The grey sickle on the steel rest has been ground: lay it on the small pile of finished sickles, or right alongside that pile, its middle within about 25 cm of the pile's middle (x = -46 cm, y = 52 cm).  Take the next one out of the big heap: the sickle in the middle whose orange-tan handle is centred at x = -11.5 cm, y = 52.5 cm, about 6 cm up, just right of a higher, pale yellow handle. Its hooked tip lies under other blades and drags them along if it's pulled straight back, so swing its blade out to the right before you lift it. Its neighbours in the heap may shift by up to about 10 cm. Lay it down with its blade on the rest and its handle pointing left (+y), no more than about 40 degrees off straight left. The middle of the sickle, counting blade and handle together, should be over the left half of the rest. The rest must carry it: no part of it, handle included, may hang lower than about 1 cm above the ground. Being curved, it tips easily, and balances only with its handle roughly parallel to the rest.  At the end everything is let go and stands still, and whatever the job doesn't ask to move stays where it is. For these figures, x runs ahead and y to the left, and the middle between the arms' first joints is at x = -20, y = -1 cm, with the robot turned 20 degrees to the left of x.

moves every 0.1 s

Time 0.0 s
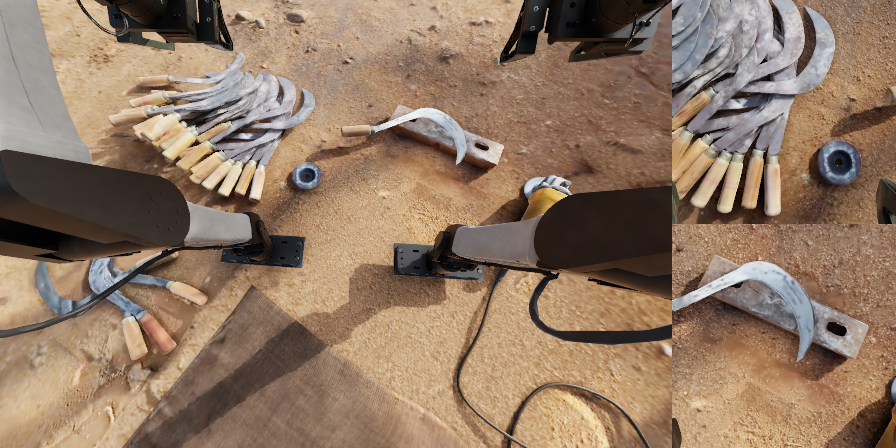C574 R575570334504589545600498493099 L442568344504587549600500492098

L507505502500504500462
L513510505500508500462
L524519509501514499479
L532523512502518499500
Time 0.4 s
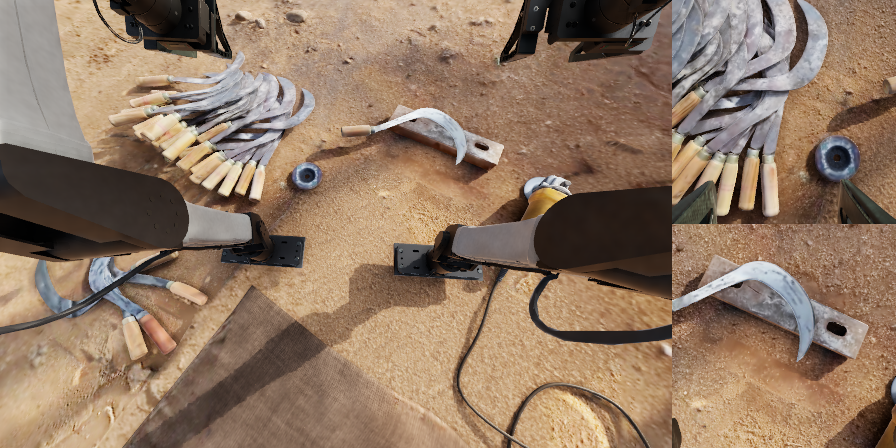C574 R575570334504589545600498493099 L444572344507588547599499487060

L530517512504517499500
L531513514506518498500
L533513516507520498500
L530512513506518498500
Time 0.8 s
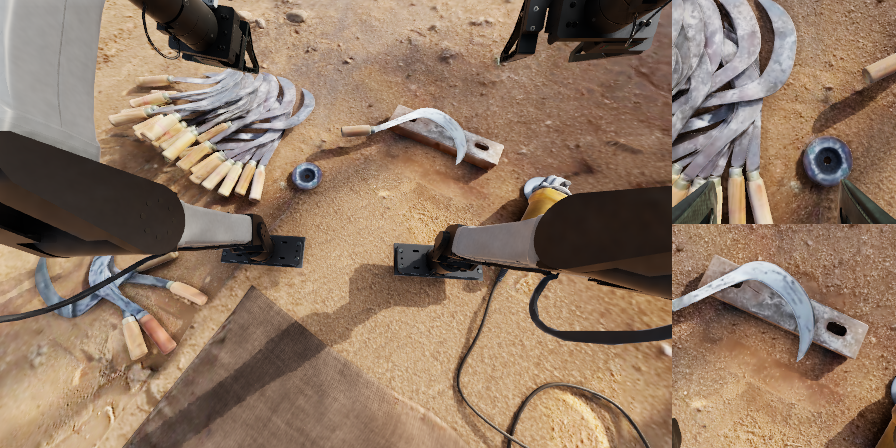C574 R575570334504589545600498493099 L454581348516588544595499468060

L533514513505519497500
L534516516505520497500
L531516514504518497500
L534520515503519497500
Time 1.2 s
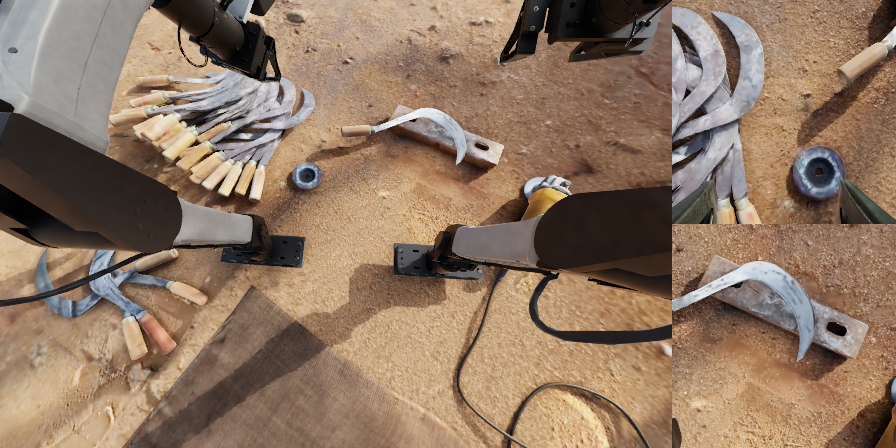C574 R575570334504589545600498493099 L462586350524588542589498454060

L535521515504521497500
L533517514504519497500
L534519514503520497500
L536520515504521497500
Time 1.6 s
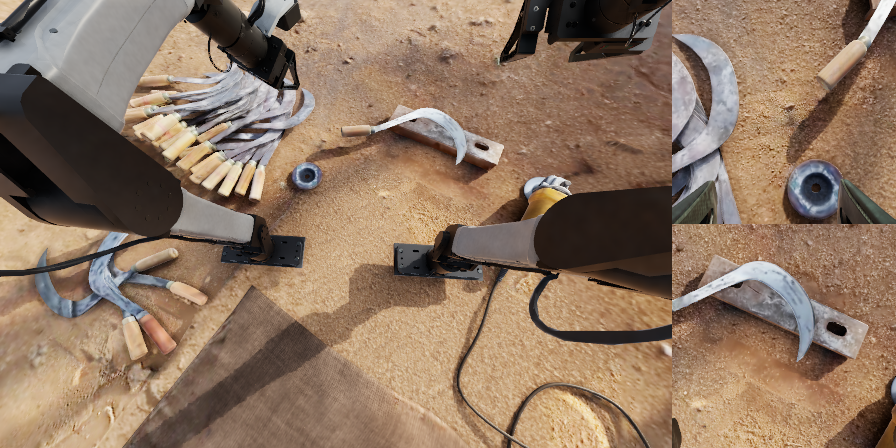C574 R575570334504589545600498493099 L471593355532587538578498438060

L533518512503519497500
L534521511503520497500
L536521512503520496500
L533518510503518496500
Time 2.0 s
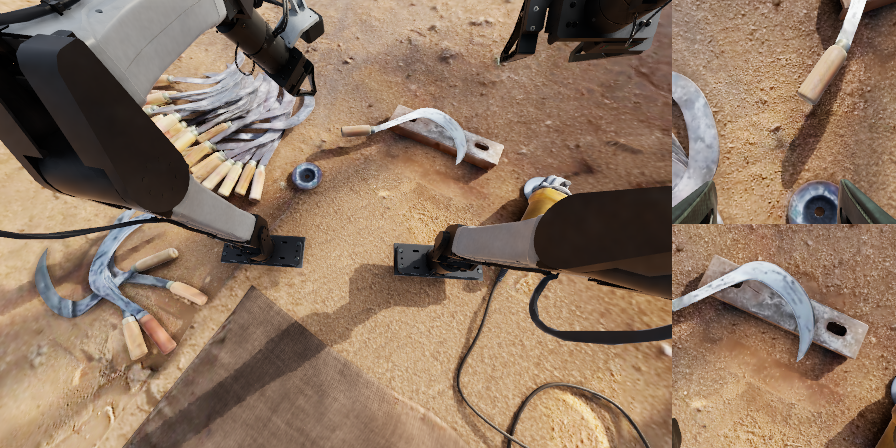C574 R575570334504589545600498493099 L480600358539586532566498425060

L535521510502520496500
L535523510502521496500
L532519509502519496500
L533521510503520496500
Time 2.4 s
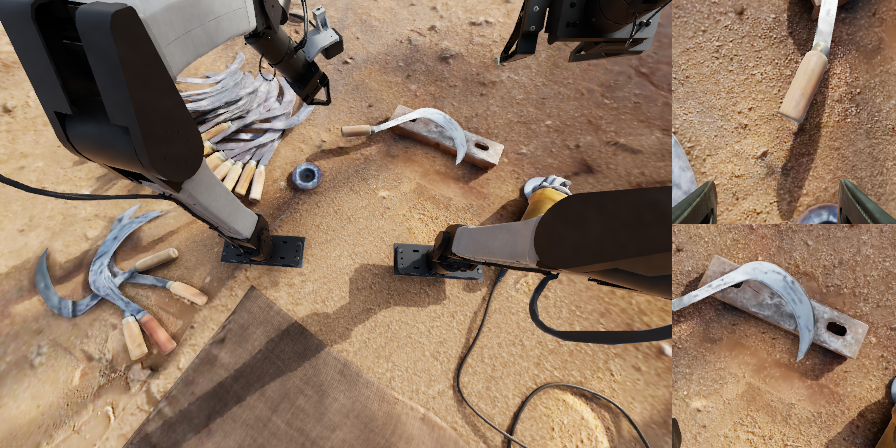C574 R575570334504589545600498493099 L488609361544587524552497415060

L534520511504521495500
L532517511504520495500
L533520511504520495500
L532519510504520495500
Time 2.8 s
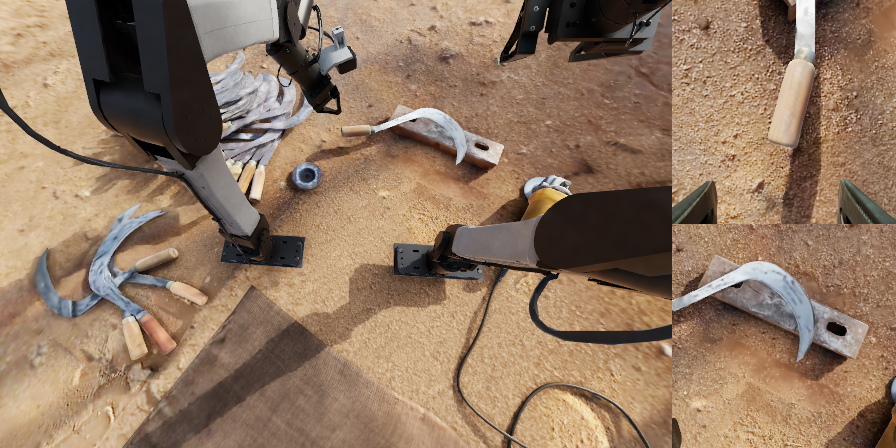C574 R575570334504589545600498493099 L496619364548586516537497407060

L531519510504520494500
L523511507503515495500
L519509505503513495500
L518506504503511495500
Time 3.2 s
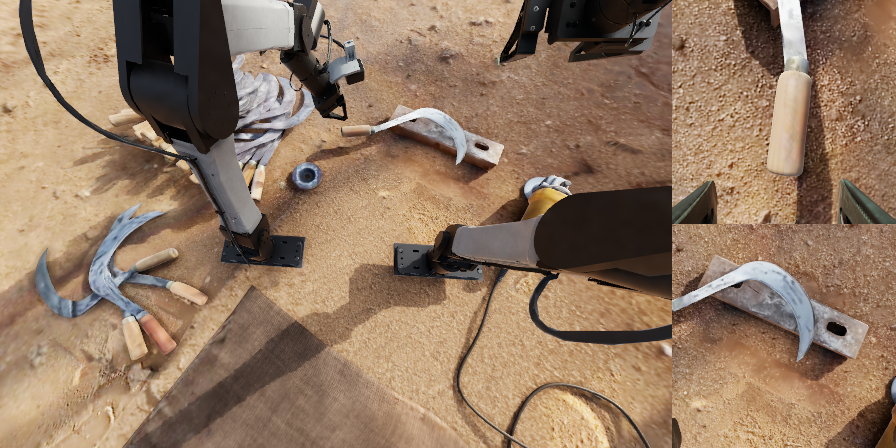C574 R575570334504589545600498493099 L500625366550586511524498403060

L519507505502511495500
L518509503501510495500
L516508502501509495500
L514506501501508495500
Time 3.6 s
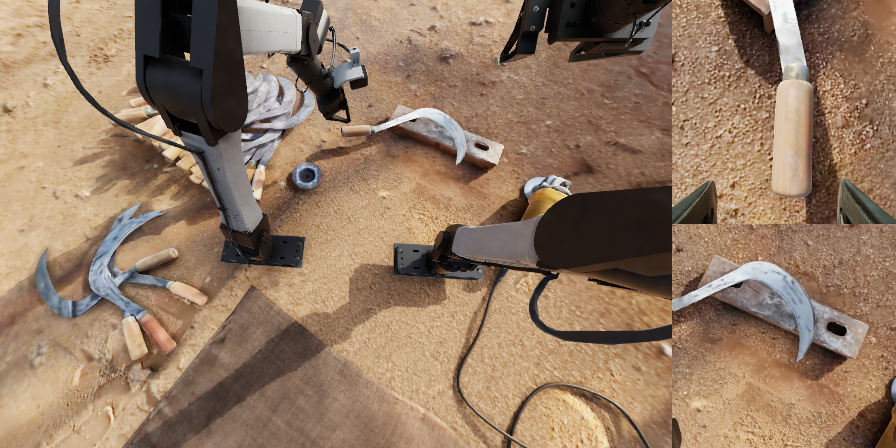C574 R575570334504589545600498493099 L503629367552585508518499402060

L514504501500508495500
L514504501500507496500
L514504501500507496500
L513503499500506496500
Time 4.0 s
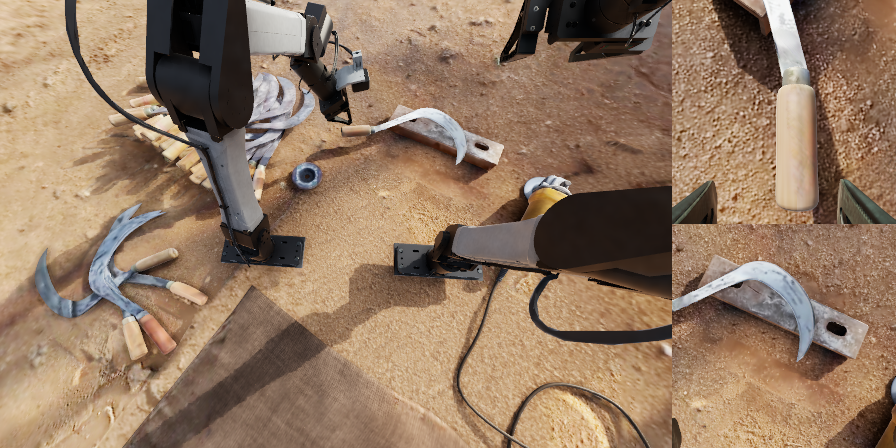C574 R575570334504589545600498493099 L504631368552585506513499401060

L511501499499505496500
L510499499499504496500
L509498499499504496500
L508498498499503496500
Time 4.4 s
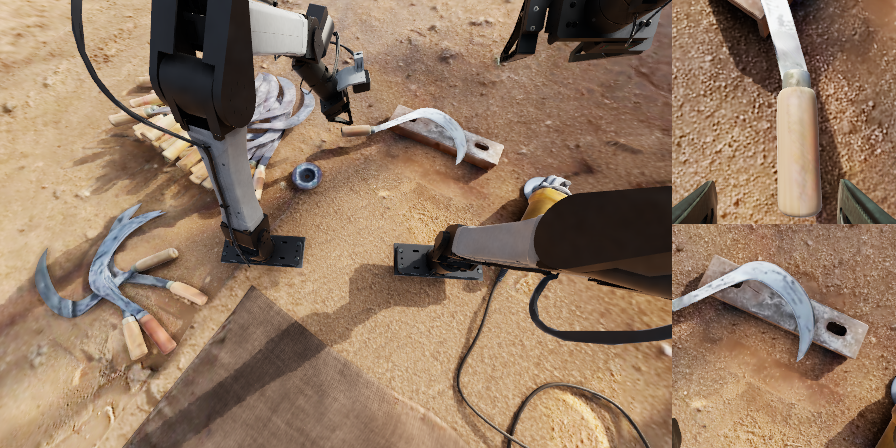C574 R575570334504589545600498493099 L505632368553585506512500401060

L508498498499503496500
L508498498498503496500
L507499498499503497500
L505499498499502498500
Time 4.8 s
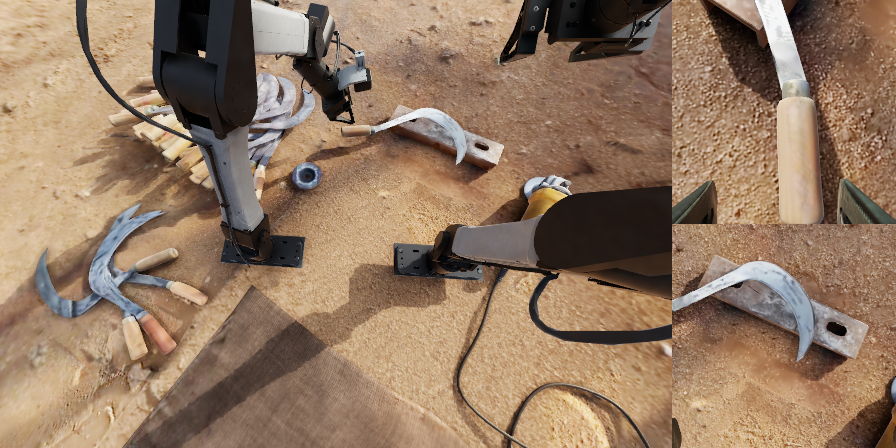C574 R575570334504589545600498493099 L507631368555583505510499400060

L502500496
L501500497
L499501498
hold
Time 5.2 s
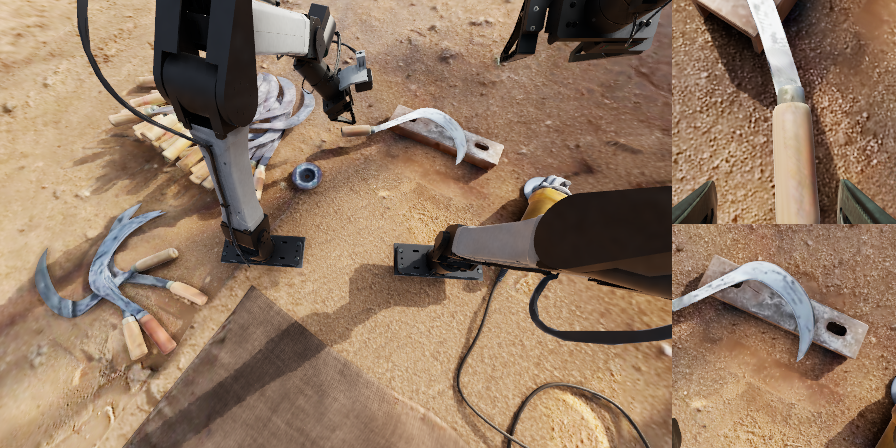C574 R575570334504589545600498493099 L507631368556583504509499400060

hold
L509512498499498500500
L518523496
L523530496500497500500
L520534496499496501500
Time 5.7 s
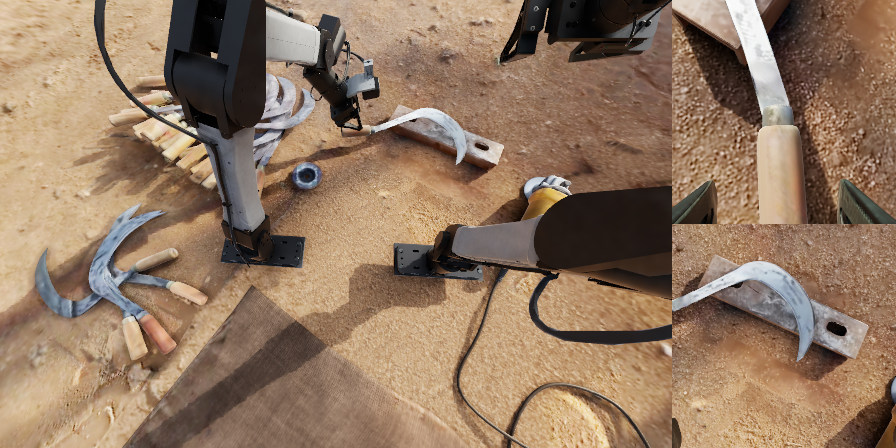C574 R575570334504589545600498493099 L513637365557582502507497400060

L514530502500494501500
L509524507502494501500
L505520508503494502500
L502519507502495502500
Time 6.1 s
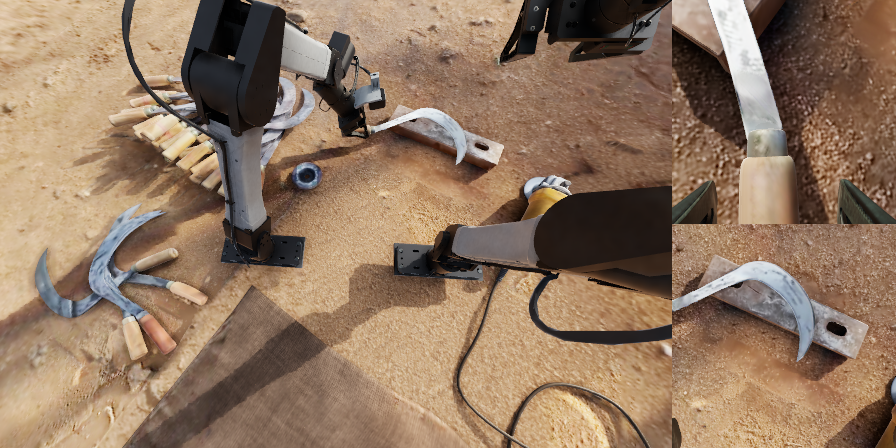C574 R575570334504589545600498493099 L517643365557582503509497400060

L500518506502495502500
L498517505502496502500
L497517504501496503500
L498516504501496503500
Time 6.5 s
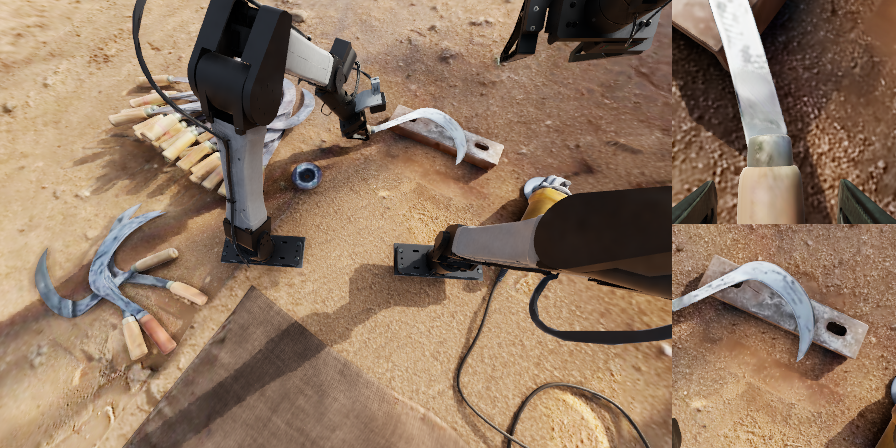C574 R575570334504589545600498493099 L518646365557582503510497401060

L498516504501497503500
L498514503501497502500
L497512503501497502500
L496509503501497502500
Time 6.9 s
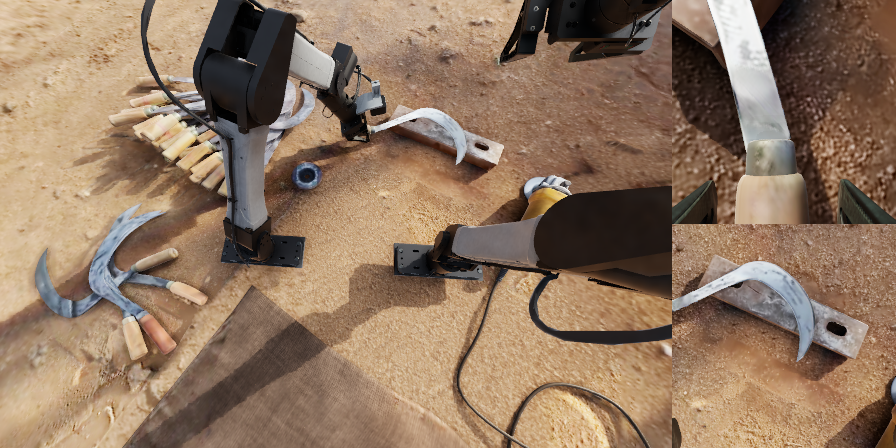C574 R575570334504589545600498493099 L519648365557582504510497401060

L496508502501497503500
L496508502501497503500
L495508502501497503500
L496507501501497502500
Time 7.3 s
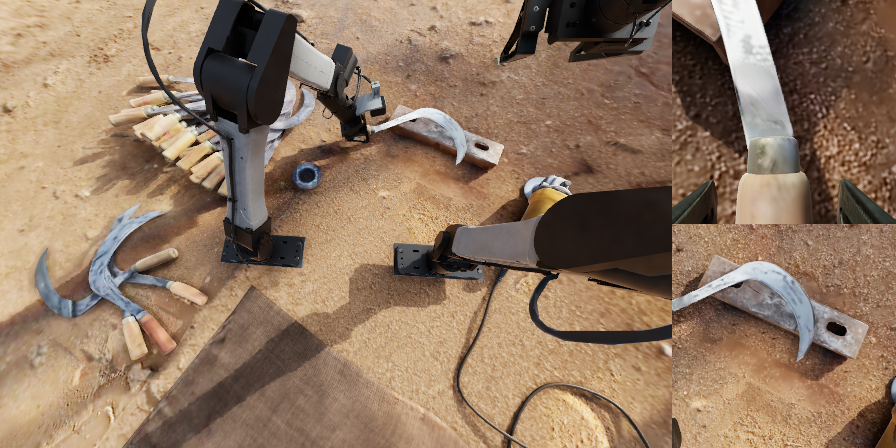C574 R575570334504589545600498493099 L518649366556582505511498401060

L497505501
L498502502
L500500502
hold
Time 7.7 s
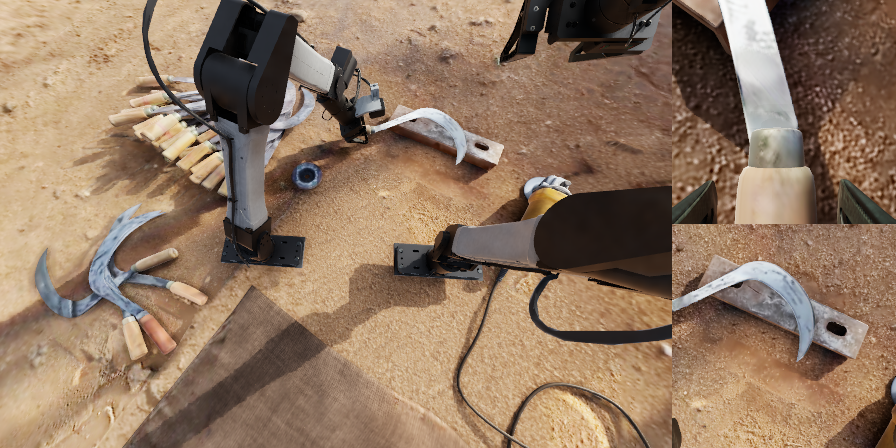C574 R575570334504589545600498493099 L518650366555583506513499401060

hold
hold
hold
L500499499499500500460
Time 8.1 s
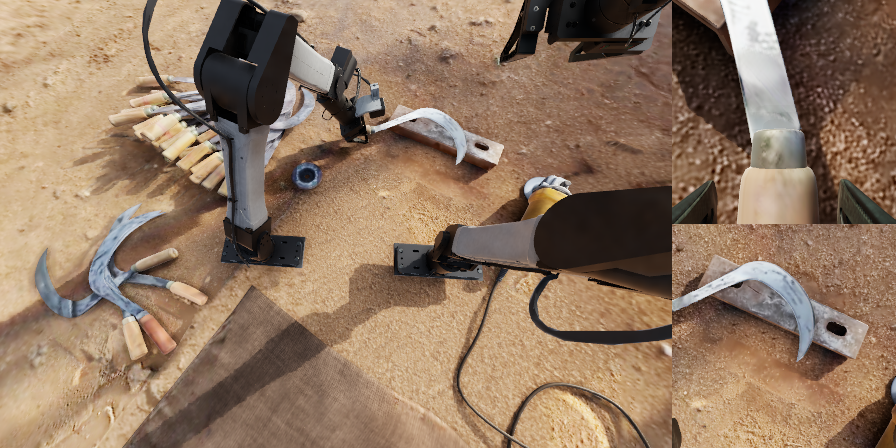C574 R575570334504589545600498493099 L518650366555583507513499401051

L500499500499500500460
L500499500499500500460
L500499500500500500470
L500499500500500500470
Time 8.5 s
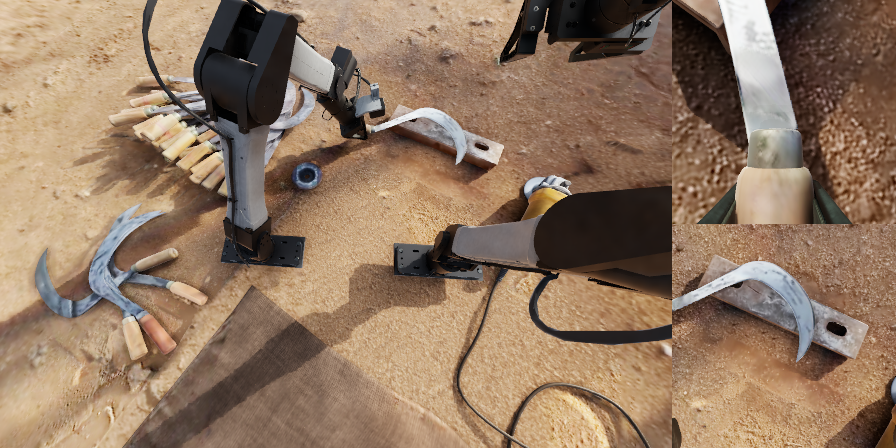C574 R575570334504589545600498493099 L518650366555583507513499401031

L500499500500500500470
L500490500
L500481500
L489468503500496500490
L477456507500492500490
L467451510501488499490
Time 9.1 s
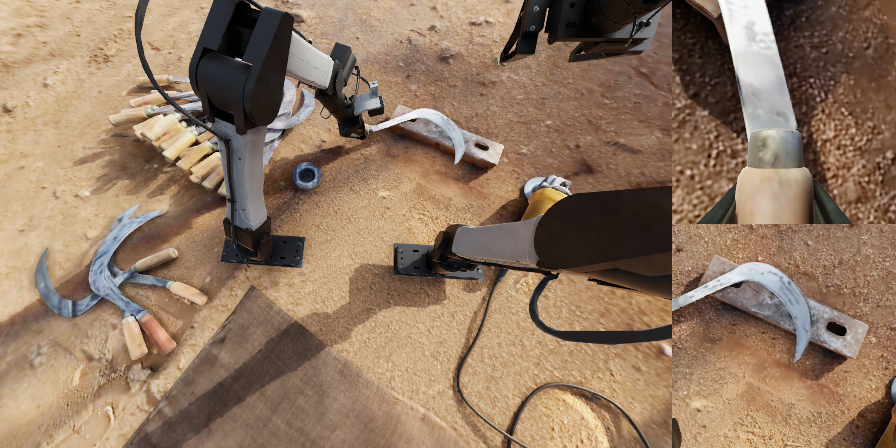C574 R575570334504589545600498493099 L514648365552585505516496401031

L461449516503485498490
L462450519505484495490
L465453517506484495490
L466456515506485494490
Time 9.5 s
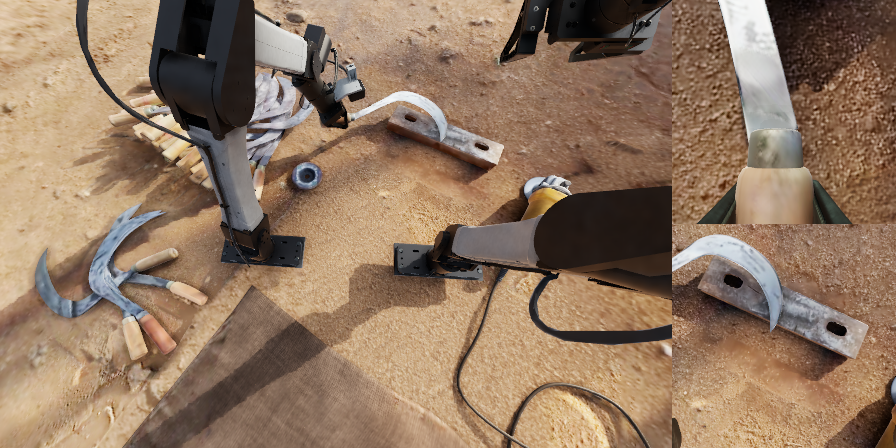C574 R575570334504589545600498493099 L500640368548587513534495406031

L466457515506485494490
L476461514507489494490
L475460513508488494490
L473460511508488495490
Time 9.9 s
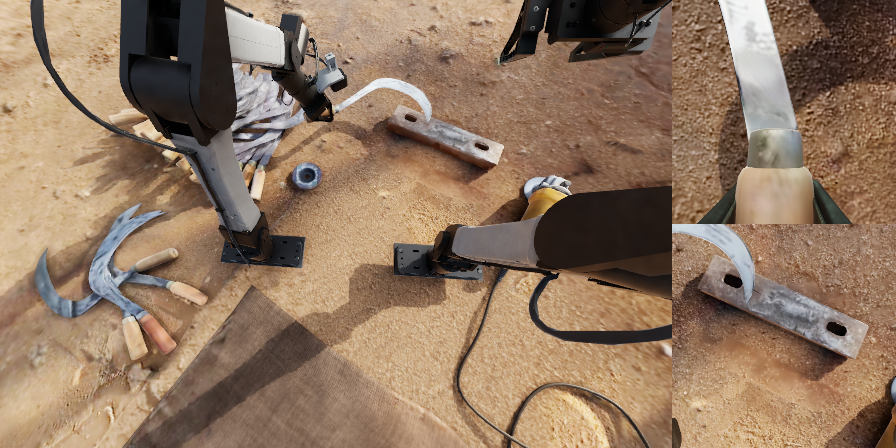C574 R575570334504589545600498493099 L489635370545587519547495412031

L467457510508486495490
L475460512509489495490
L473460512510488495490
L471461510509487495490
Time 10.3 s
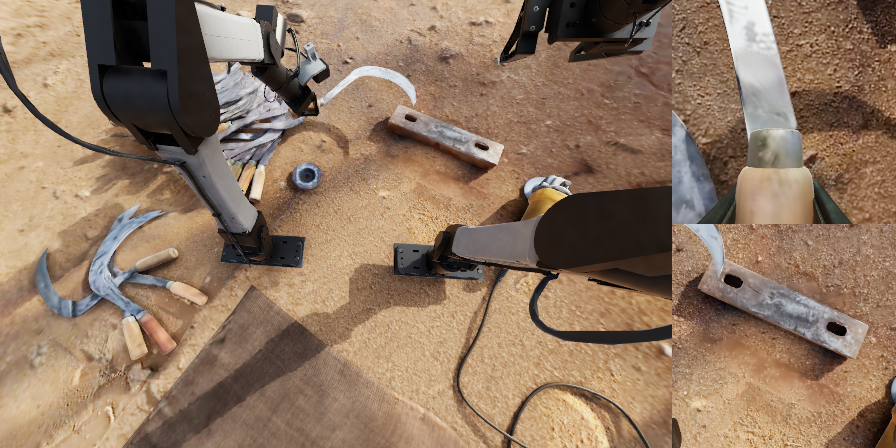C574 R575570334504589545600498493099 L479630371542587525559495420031

L466460507509485496490
L474462509509488496490
L472461509510487497490
L470462508510487497490
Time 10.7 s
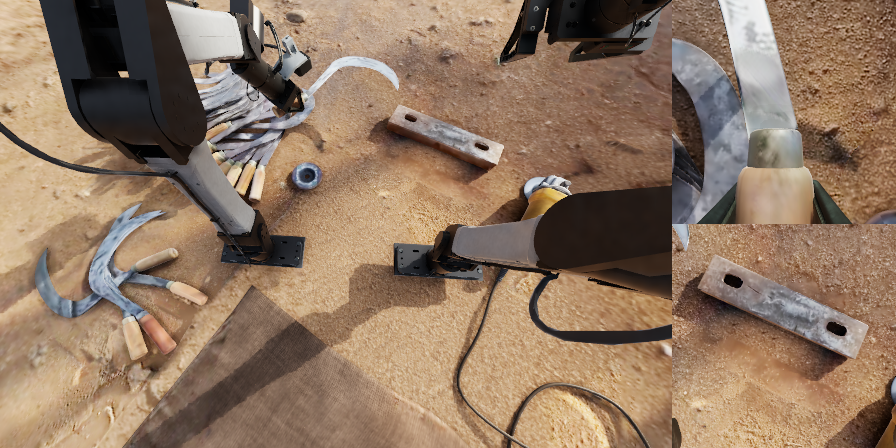C574 R575570334504589545600498493099 L468626371537588531570495429031

L464461506510485497490
L458460505510483497490
L457460504511481498490
L461462503511483498490
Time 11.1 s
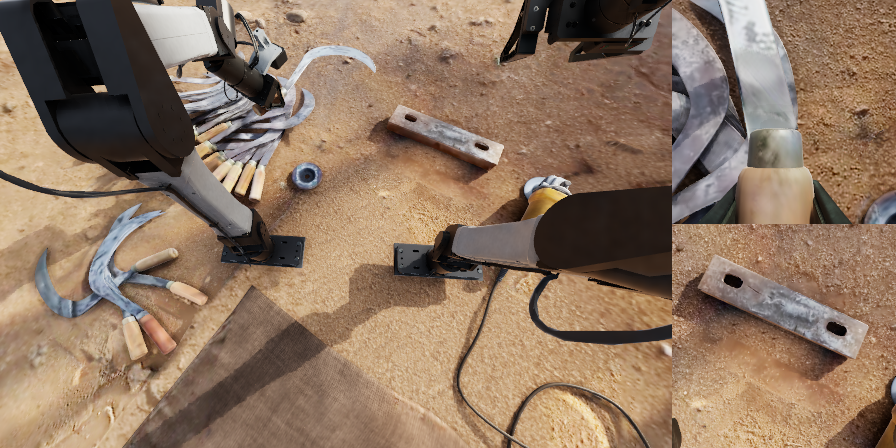C574 R575570334504589545600498493099 L455621369530588538582495444031

L462464499510483499490
L461466497510482499490
L463468497510483500490
L462469495510482500490
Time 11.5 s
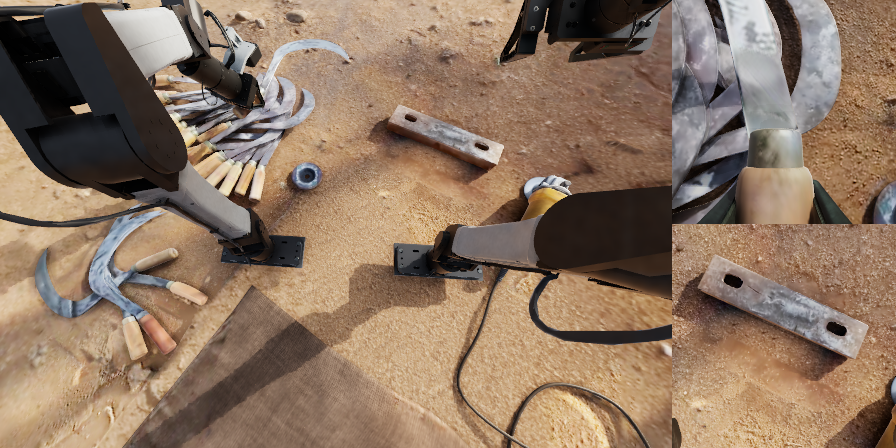C574 R575570334504589545600498493099 L444618366523588542591496458031

L461469495511482501490
L463470496511483501490
L461470494511482501490
L460469494511481502490
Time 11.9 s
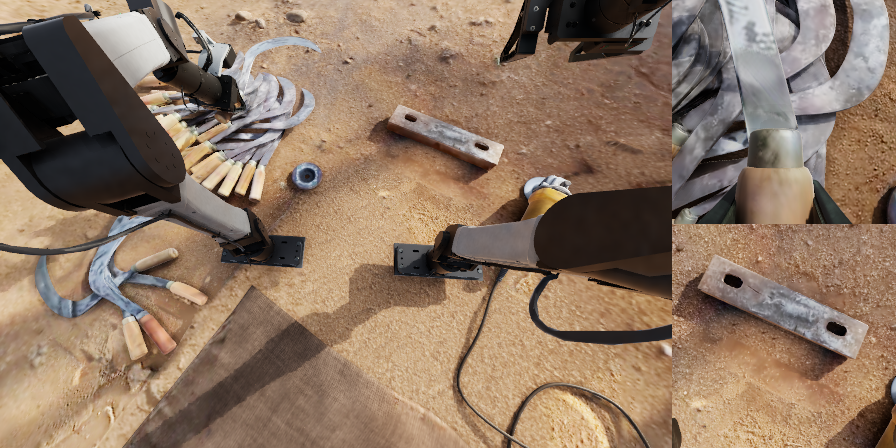C574 R575570334504589545600498493099 L431616360514588545598496479031

L464471494511483502490
L463471491511482503490
L462472489511481504490
L467473490511483504490
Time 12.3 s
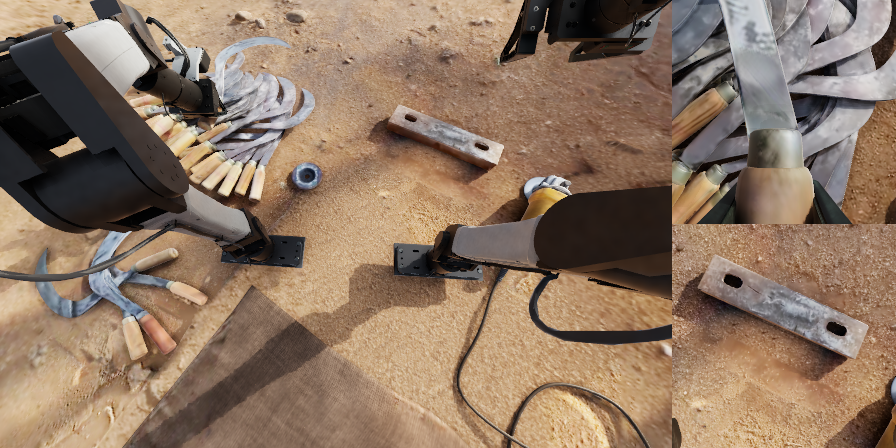C574 R575570334504589545600498493099 L422614355506588546600496496031

L465473488511482505490
L465474485511481505490
L468475487511483505490
L466475485510481506490
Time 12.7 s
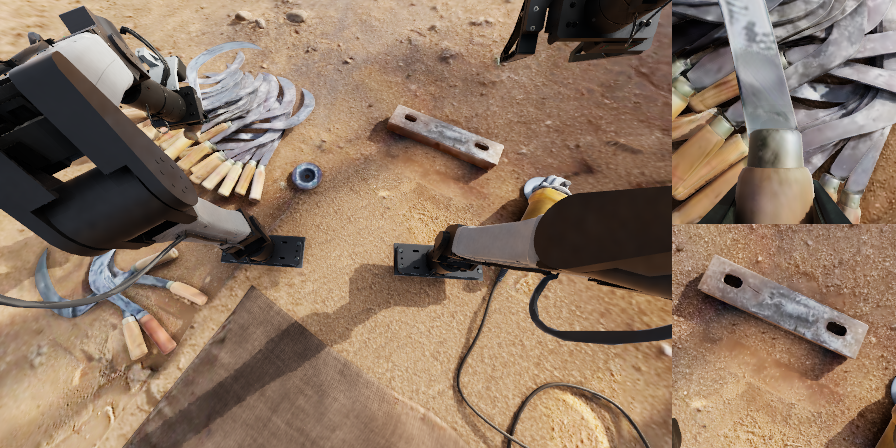C574 R575570334504589545600498493099 L412613347496589546599497515031

L465475483510481506490
L469476486510483506490
L467477482510481507490
L466477481510480508490
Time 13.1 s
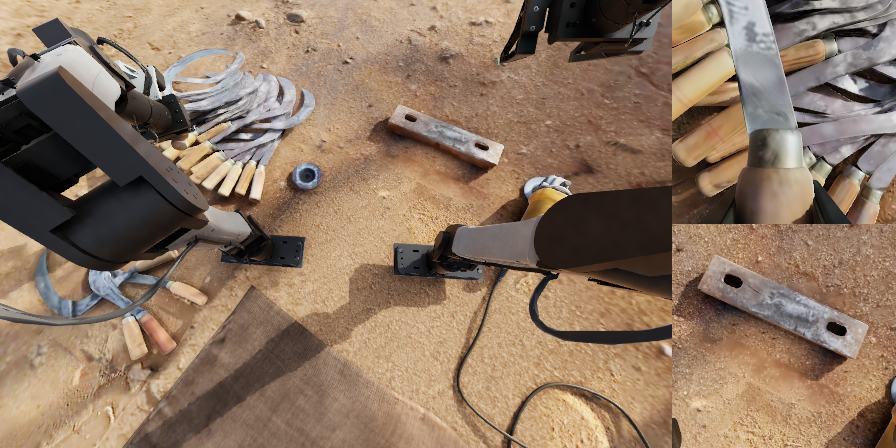C574 R575570334504589545600498493099 L405612339487589544594497533031

L470477485510483508490
L468477481509481509490
L467478478509479509490
L471478482509483509490
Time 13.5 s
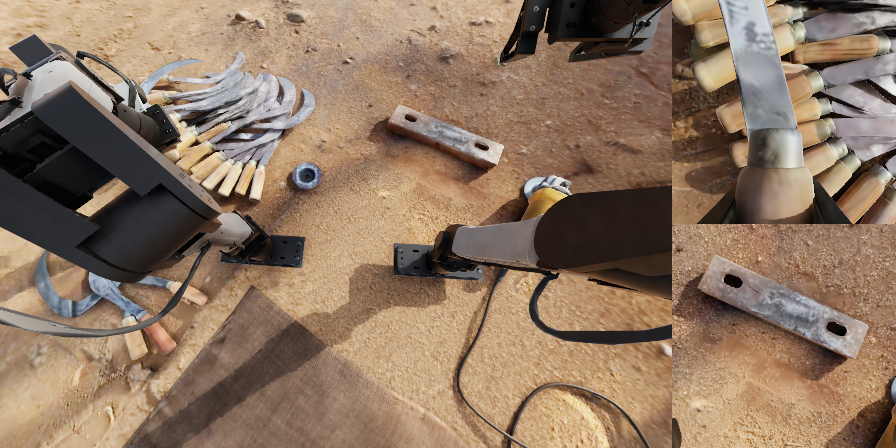C574 R575570334504589545600498493099 L398612331479589541586497550031

L471479478508480510490
L471480476508479510490
L475480481508483510490
L472481476508480511490
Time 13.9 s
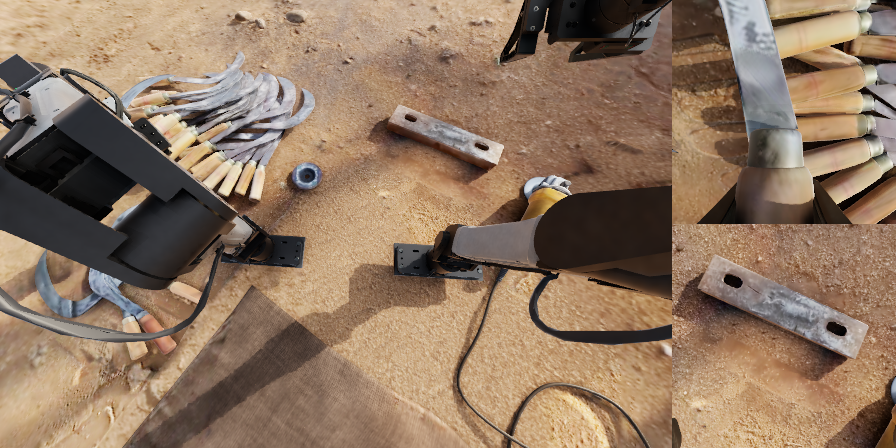C574 R575570334504589545600498493099 L393613320470589534573498568031

L471483474507479511490
L474483480507483511490
L472486477507481512490
L472490475506480513490
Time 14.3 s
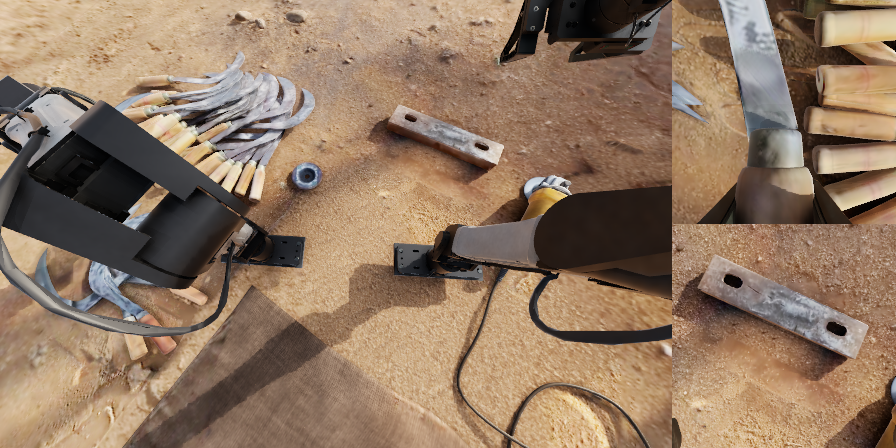C574 R575570334504589545600498493099 L390615311466590527560498580031

L474490479506482513490
L472495479506481514490
L469498480506481516490
L469501480507482517490
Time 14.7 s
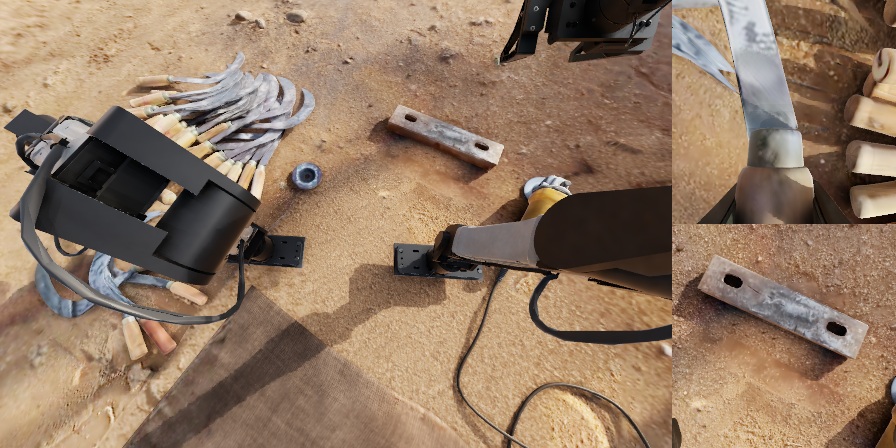C574 R575570334504589545600498493099 L389621303464591520546499589031

L468504479506482517490
L467506481505483518490
L468509482504483517490
L467512486504485518490
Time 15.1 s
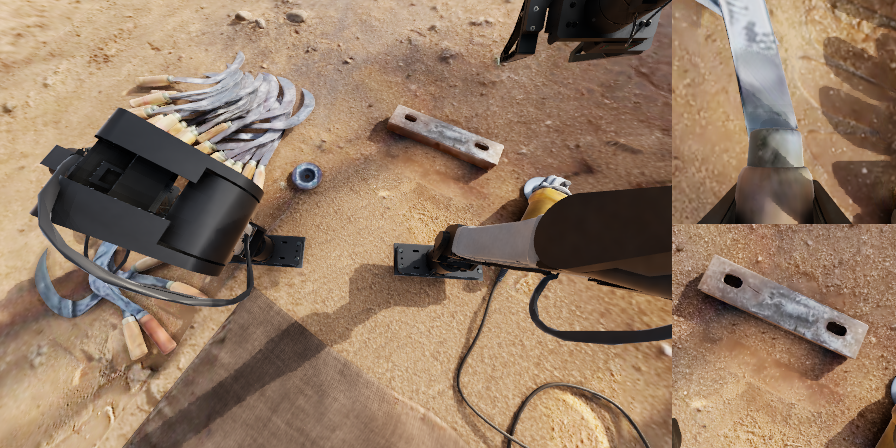C574 R575570334504589545600498493099 L389632295461591513531500595031

L466514488504487518490
L466509492504489518490
L465505496504492519490
L465502498504493519490
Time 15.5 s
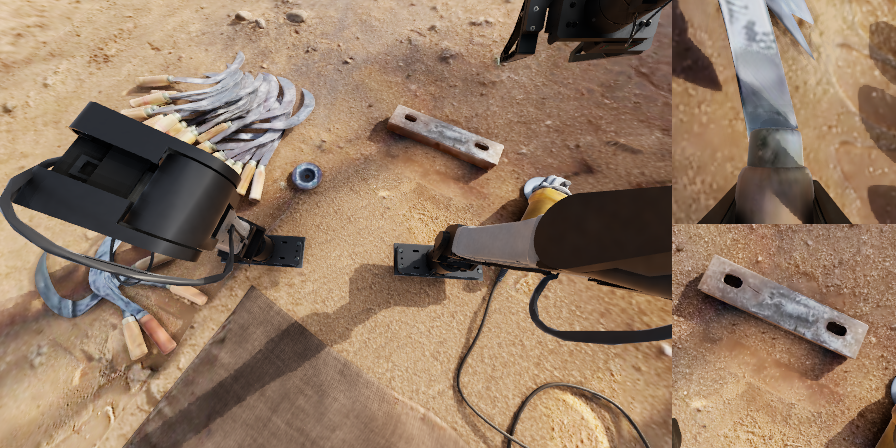C574 R575570334504589545600498493099 L387644291458590510523500597031

L469503498503494517490
L473501497502494515490
L477496496501495513490
L480496495501495511490
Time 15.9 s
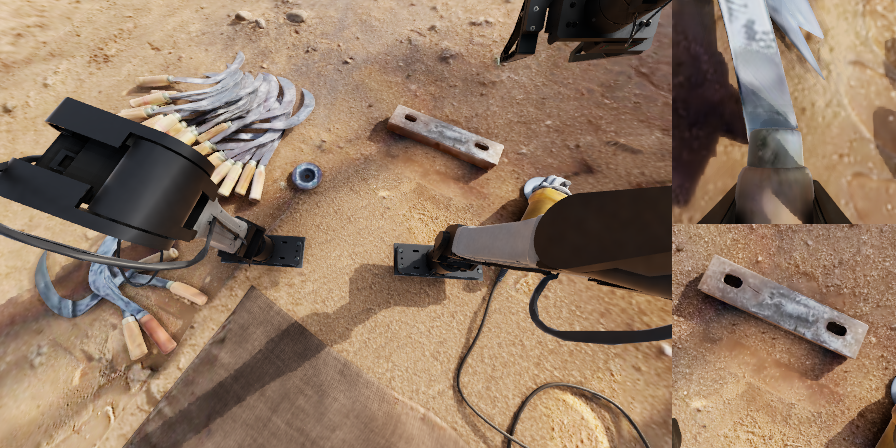C574 R575570334504589545600498493099 L384648291453588511521500598031

L483497495501496510490
L484499496501496509490
L486500496501496509490
L488501496500496507490
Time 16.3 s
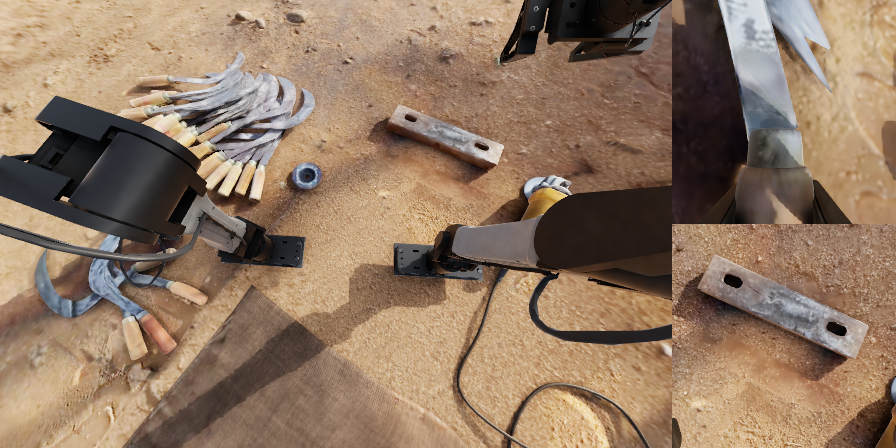C574 R575570334504589545600498493099 L382650291450586511521500598031

L490502495500497507490
L492501495500497506490
L494499495500497505490
L495497495500497504490
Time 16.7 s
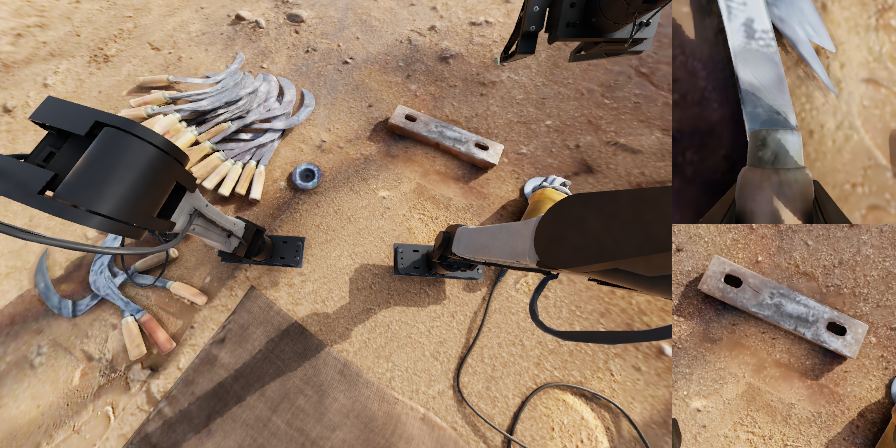C574 R575570334504589545600498493099 L381651291448585511520500598031

L495497495500497504490
L495497495500497504490
L495497495500497504490
L495496495500497503490
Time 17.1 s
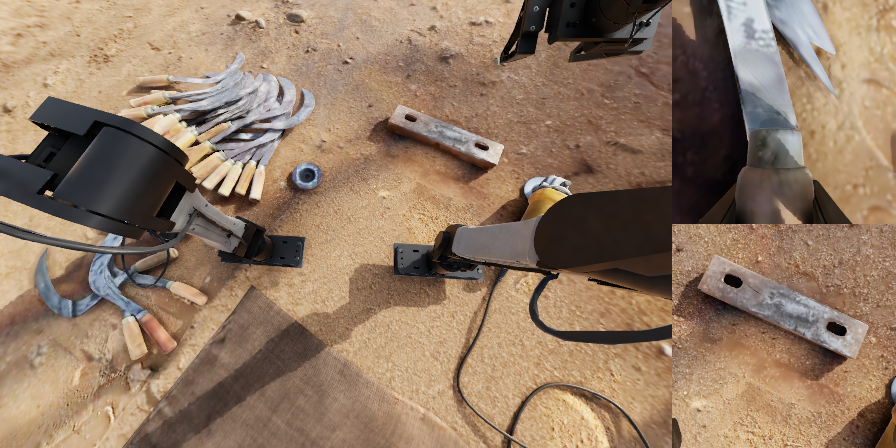C574 R575570334504589545600498493099 L381651291448585511520500598031

L495496496500497503490
L496496497499498503490
L496496498
L497496498
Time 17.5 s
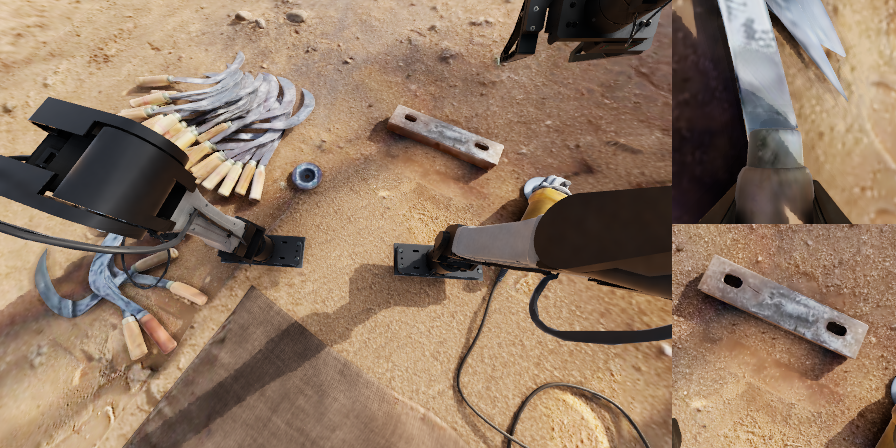C574 R575570334504589545600498493099 L381651290447584510518500598031

L497496499
L497496500
L497496501
L497496502
